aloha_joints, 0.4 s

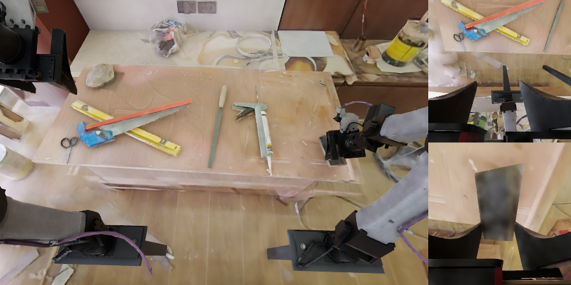R joints -25 113 50 -9 -12 -30, 311 -435 76, 36 6 -93, 12 -99 -1, 63. L joints 11 87 111 -87 4 11, 278 359 452, 46 1 -89, -1 -100 -2, 87. Camera -29 2 759, 49 2 -87, 2 -100 -1
[0.191, 1.513, 1.933, -1.525, 0.072, 0.190, 1.00, -0.428, 1.974, 0.875, -0.156, -0.201, -0.515, 0.73]

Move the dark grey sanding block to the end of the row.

[0.191, 1.513, 1.933, -1.525, 0.072, 0.190, 1.00, -0.534, 2.151, 0.874, 0.031, -0.175, -0.461, 0.26]
